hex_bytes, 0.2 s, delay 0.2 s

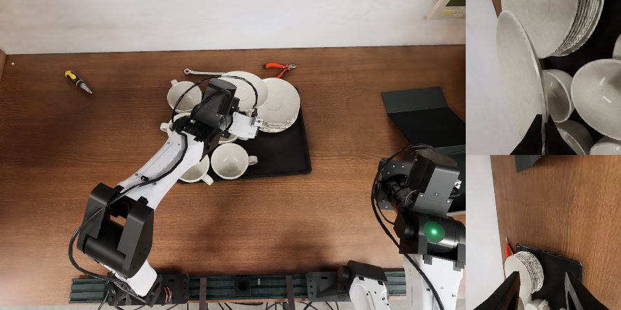R 326 678 217, 14 74 66, 0 66 -75, 36. L -17 758 418, 24 71 66, -25 70 -67, 3. Camera 920, -1 94 35, 100 1 0

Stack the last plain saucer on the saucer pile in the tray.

8008008008008008009F88E27EA89380C81A818FFF
